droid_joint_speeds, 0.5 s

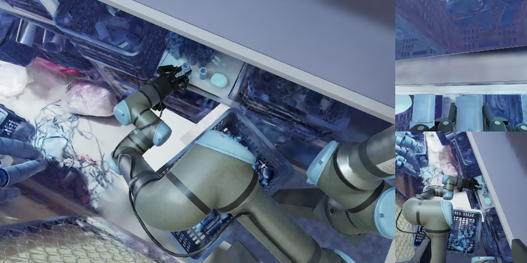R joints -2 -73 -34 -161 62 87, 263 -94 949, 48 0 -87, 0 -100 0, 88. L joints -93 -160 -73 -39 21 -89, 709 -239 122, -5 -92 -38, 100 -5 -1, 29. Camera 383 79 1109, 14 -16 -98, -77 -64 0

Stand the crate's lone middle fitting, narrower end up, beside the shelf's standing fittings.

[0.00, 0.00, 0.00, 0.00, 0.00, 0.00, 0.00, 0.00, -0.01, 0.01, 0.01, 0.00, 0.00, 1.00]
